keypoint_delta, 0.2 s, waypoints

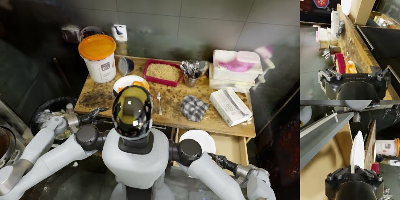R 347 1195 474, -67 38 63, -29 -92 26, 10. L -261 1075 680, 80 38 47, -32 93 -19, 99. Camera 1205, 0 81 59, 100 0 0

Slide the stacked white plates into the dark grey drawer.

R508511506494494495498512489 L500500500497504498501496500
